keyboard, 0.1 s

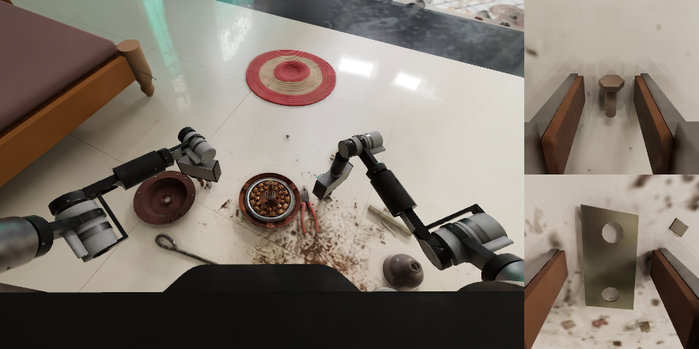R 246 866 457, 0 100 0, 76 0 65, 45. L -225 865 507, 0 100 0, 96 0 -27, 26. Base. Camera 878, 0 84 54, 100 0 0

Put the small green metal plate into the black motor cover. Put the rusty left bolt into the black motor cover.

R> x7 L> x6
